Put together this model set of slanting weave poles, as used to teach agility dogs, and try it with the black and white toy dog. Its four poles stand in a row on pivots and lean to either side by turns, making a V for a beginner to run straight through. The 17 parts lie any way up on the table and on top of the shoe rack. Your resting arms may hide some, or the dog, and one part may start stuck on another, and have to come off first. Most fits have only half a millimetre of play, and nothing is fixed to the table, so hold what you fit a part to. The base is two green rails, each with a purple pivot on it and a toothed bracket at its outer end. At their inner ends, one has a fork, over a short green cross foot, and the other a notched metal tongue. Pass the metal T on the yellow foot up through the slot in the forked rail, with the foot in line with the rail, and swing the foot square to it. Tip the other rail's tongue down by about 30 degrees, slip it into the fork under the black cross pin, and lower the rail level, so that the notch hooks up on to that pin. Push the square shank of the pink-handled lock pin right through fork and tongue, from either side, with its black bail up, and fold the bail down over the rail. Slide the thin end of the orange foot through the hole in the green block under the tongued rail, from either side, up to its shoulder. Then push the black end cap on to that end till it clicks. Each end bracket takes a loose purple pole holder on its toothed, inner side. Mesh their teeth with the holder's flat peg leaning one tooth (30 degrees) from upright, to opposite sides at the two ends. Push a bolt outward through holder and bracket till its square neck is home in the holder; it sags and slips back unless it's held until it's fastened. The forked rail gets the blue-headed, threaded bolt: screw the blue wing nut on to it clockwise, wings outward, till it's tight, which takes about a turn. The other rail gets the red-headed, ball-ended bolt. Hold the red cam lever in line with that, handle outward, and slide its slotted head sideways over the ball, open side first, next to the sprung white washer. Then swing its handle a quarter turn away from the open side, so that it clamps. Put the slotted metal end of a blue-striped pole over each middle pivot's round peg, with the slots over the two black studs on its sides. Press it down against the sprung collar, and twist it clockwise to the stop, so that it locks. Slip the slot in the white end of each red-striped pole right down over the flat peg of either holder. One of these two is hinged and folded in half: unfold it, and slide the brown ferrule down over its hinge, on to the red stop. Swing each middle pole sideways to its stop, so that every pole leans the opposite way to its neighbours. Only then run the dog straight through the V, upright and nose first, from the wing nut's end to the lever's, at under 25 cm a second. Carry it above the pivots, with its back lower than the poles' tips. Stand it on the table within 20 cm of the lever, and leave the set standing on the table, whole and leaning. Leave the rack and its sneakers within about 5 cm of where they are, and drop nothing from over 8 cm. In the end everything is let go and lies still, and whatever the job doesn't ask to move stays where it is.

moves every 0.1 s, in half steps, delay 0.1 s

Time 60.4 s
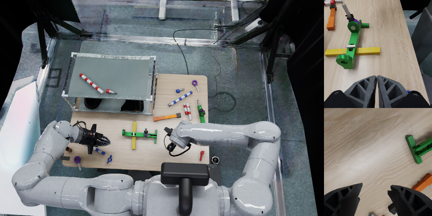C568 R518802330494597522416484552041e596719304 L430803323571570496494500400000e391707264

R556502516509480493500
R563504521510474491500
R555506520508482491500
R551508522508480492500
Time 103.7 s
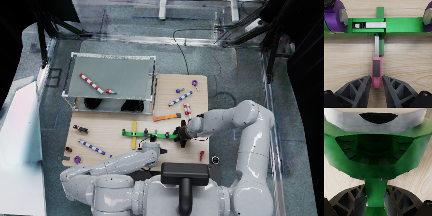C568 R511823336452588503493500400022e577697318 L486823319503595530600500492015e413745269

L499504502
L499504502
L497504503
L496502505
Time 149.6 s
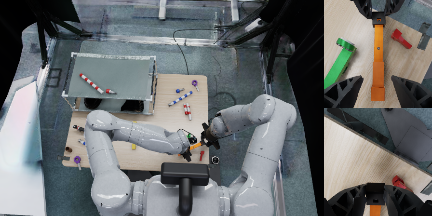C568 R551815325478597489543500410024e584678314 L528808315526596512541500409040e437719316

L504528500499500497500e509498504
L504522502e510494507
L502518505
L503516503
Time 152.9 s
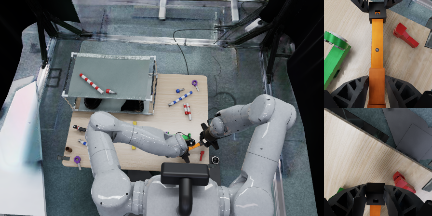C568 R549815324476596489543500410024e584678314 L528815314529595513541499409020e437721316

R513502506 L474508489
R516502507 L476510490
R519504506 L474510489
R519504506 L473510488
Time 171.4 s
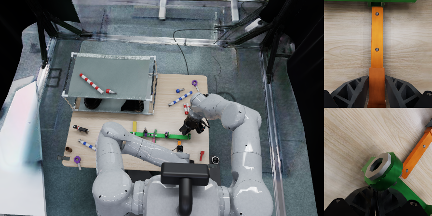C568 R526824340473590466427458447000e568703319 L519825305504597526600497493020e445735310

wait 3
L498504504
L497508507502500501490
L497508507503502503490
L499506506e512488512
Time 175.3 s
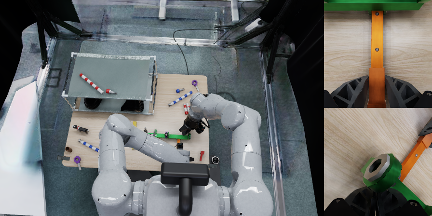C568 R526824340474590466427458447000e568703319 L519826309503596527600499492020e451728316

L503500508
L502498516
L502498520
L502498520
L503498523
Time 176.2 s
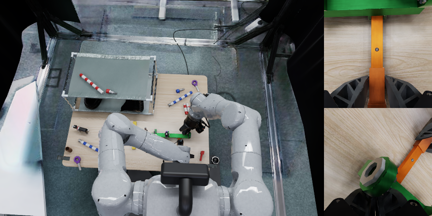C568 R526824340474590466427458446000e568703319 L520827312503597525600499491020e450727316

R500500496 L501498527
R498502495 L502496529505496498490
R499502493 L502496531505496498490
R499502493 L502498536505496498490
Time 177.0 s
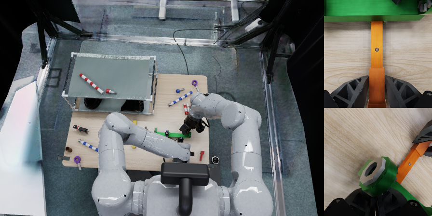C568 R526824340473590466427458446000e568703319 L520826317503596526600499492020e450726317

L500498509
L499498506
L500498504
L500498504
L500498504
L500498504
L500498504
L500500504
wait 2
L500500500500500500514
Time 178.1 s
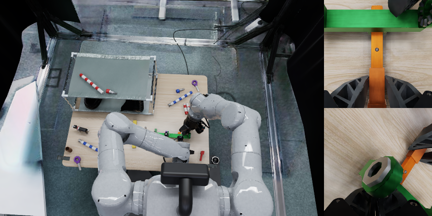C568 R526824340473590465427458447000e568703319 L520826318504596527600499492020e450726317

L500500500500500500510
L499500497500500500516
L499500497500500500509
L499502488498500499505
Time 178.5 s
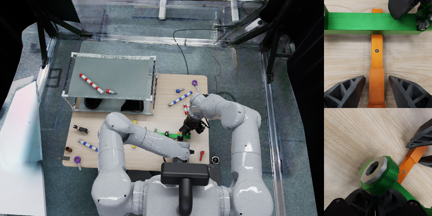C568 R526824340474590465427458447000e568703319 L520826318504596528600498492038e450726317

L498502480
L498502471
L497502466
L497502466
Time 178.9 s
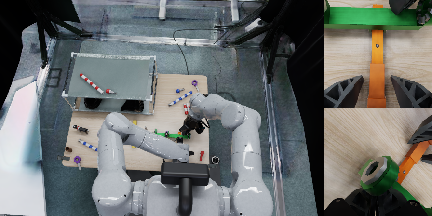C568 R526824340474590465427458447000e568703319 L520826315504596528600498493038e449726316

L499502473
L499502478
L500502480
L499502478
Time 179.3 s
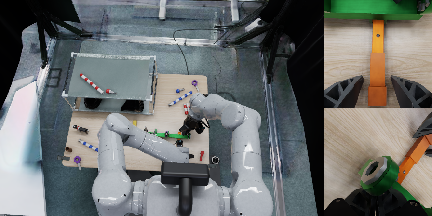C568 R526824340474590465427458447000e568703319 L519826312504596528600498493038e450727316

L499502478
L498502480
L500502480
L500502485e511496505
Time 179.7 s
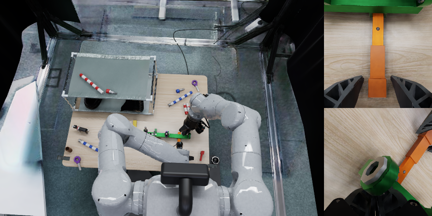C568 R526824340474590465427458447000e568703319 L519826310504596528600498493038e450727316

L501502487e511494505
L499500493
L499502493
L499502493
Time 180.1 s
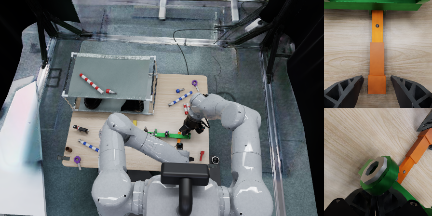C568 R526824340473590465427458447000e568703319 L519826309504596528600498493038e451727316

L499502493
L499502493
L499502493
L501502494
L500500496
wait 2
L499502497500500500473
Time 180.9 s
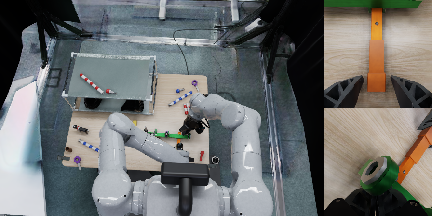C568 R526824340473590465427458447000e568703319 L519826308504596527600498492038e451727317

L499502497500500500473
L500500500500500500484
L500500500500500500488
L500500500500500500488
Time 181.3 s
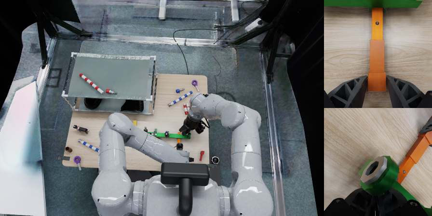C568 R526824340473590465427458447000e568703319 L519826308504596527600498492024e451726317

L501500498500500500488
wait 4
L499500506
L501500513
L501498518499500502490
L502498525
L502498525
L503496523
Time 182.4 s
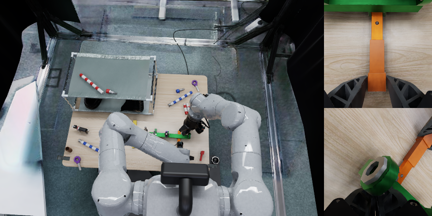C568 R526824340474590465427458447000e568703319 L519826311503596526600499492024e451726317

L503496523
L502498525
L502498525
L501498522
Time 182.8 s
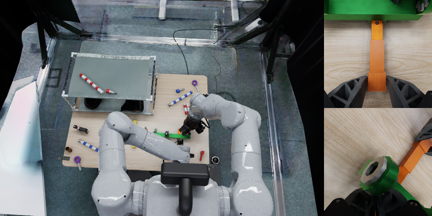C568 R526824340474590466427458447000e568703319 L520826313503597526600499492024e451725317

L502498520
L501498522
L502496520
L502496520
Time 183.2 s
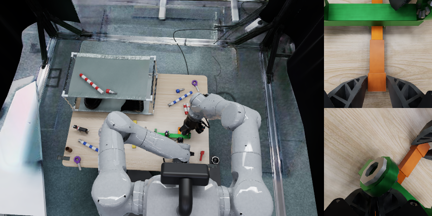C568 R526824340474590466427458446000e568703319 L520826316503596526600499492024e451725317

L502498516
L501498512
L500498509
L500498509
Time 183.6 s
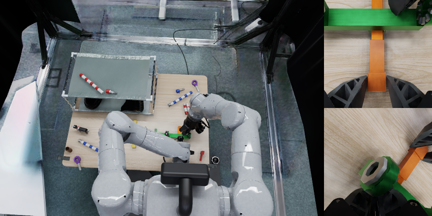C568 R526824340474590466427458446000e568703319 L520826317503596526600499492024e451724318

L500498509
L501498507
L500498504
hold
hold
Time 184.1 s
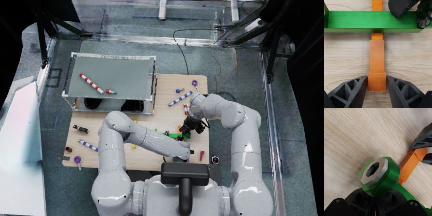C568 R526824340474590466427458446000e568703319 L520826318503596527600499492024e451724318

L501498507
L501498512
L501500512
L500500509
L501500507
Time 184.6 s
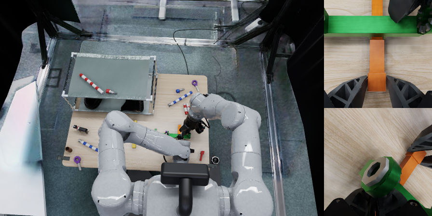C568 R526824340474590466427458446000e568703319 L520826319503596527600499492024e450724318

L501500507
L501500507
L501500507
L501498507
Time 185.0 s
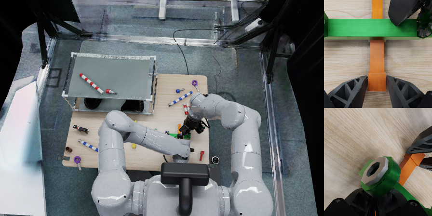C568 R526824340474590466427458446000e568703319 L520826320503596526600499492024e450724318

L501498507
L501498507
L501498507
L501498507
L502498505
L500500504
L500500504
L500500504
L500500504
L500500504
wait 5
L499500502
L500500500
hold
hold
hold
hold
L500500500500500500516
L500500500500500500516
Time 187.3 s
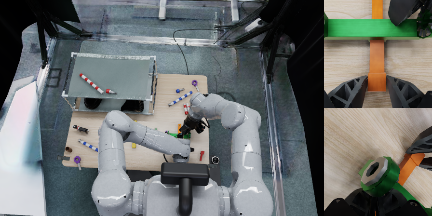C568 R526824340474590465427458447000e568703319 L520825321503596527600499492027e450724318

L499500497500500500512
R503498508 L498504490
R503498508 L499504488
R501498507 L499504488
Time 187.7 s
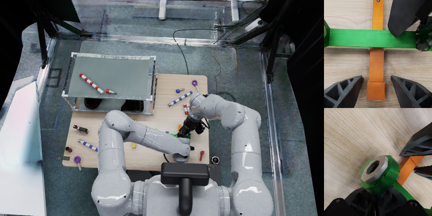C568 R526824339473590465427457447000e568704319 L520825322503596528600499493039e450723318

R501498507 L499504488
R501498507 L499504488
R501498507 L499504488
R502500505 L499504488
L499504488
L498502490
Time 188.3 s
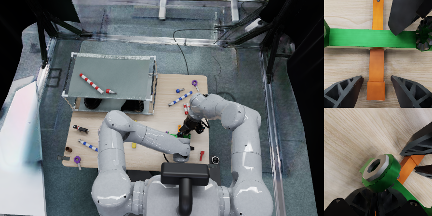C568 R526824339474590465427458447000e568703319 L520825322503596527600499493039e450723318

L499502493
L501502494
L500502496
L500500496
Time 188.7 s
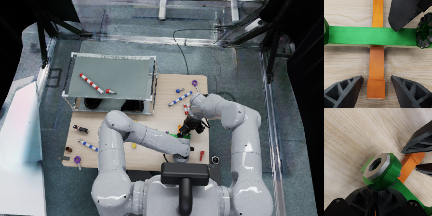C568 R526824340473590466427458446000e568703319 L520825321503596527600499492039e450723318

L500500496
L500502496
L500502496
L500500496
L500500496
L500502496
L500502496
L498478490
L496456483
L496442485
L491442485
L461440494
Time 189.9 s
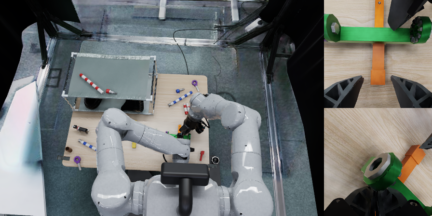C568 R526824340473590465427458447000e568703319 L519816318503596527600499492039e445718319

L437438499
L420438502
L419438500
L451464498
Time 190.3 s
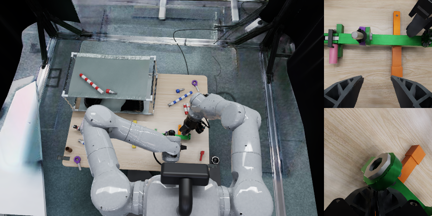C568 R526824340474590465427458447000e568703319 L504804319503596527600499492039e434711318

L486488498
L500500496
L500500496
L500500496
L500500496
hold
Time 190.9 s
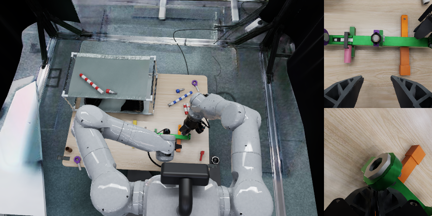C568 R526824340474590465427458447000e568703319 L502802319503596527600499492039e429708317

hold
R501488512
R504476526
R514456532501506498500
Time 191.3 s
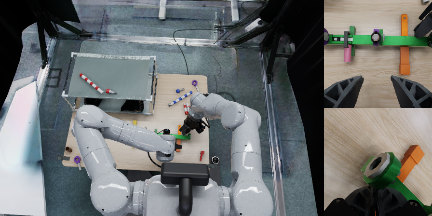C568 R526822341473590465427457447000e569702319 L502802319503596527600499492039e429708317

R521444531503508497500
R526454525506520492500
R526470520506530487500
R525482509504534486514e514458497
